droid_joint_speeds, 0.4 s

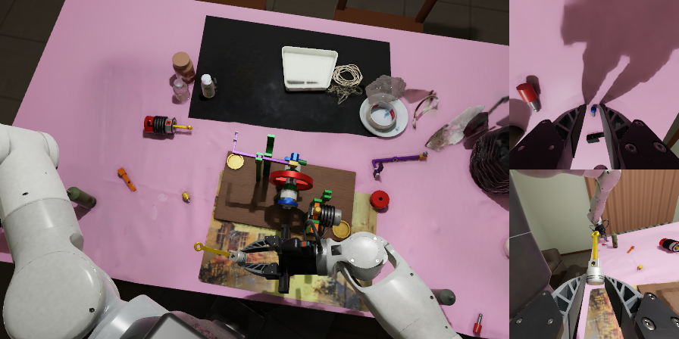R joints -28 -38 -5 -107 57 -1 55, 196 42 169, -50 83 -26, 86 44 -25, 28. L joints 12 -28 139 -77 3 39 64, -8 651 16, 28 8 -96, -27 96 0, 20. Camera 152 -5 960, 28 17 -95, 53 -85 0

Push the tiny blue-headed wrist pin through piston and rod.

[0.00, 0.00, 0.00, 0.00, 0.00, 0.00, 0.00, 1.00, 0.00, 0.01, -0.01, 0.00, 0.01, 0.00, 0.00, 1.00]
